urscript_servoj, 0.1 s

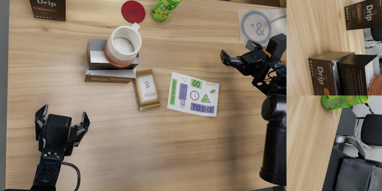R joints 13 -13 -13 -116 6 44 34, 460 -323 121, 79 23 -57, 31 -95 5, 105. L joints 56 16 3 -141 9 30 -4, 257 224 99, 78 -19 -60, -24 -97 0, 90. Camera 180 213 762, 16 -30 -94, -7 -95 29
servoj([0.2236, -0.2203, -0.2276, -2.0331, 0.1033, 0.7607, 0.5947]) # right
rq_move(3) # right
servoj([0.9741, 0.2832, 0.0545, -2.4523, 0.1555, 0.5198, -0.0682]) # left
rq_move(40) # left

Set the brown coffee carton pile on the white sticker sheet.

servoj([0.2661, -0.2728, -0.1654, -2.0430, 0.0724, 0.7066, 0.5864]) # right
rq_move(22) # right
servoj([0.9135, 0.3914, 0.0784, -2.3894, 0.1744, 0.4763, -0.1272]) # left
rq_move(74) # left
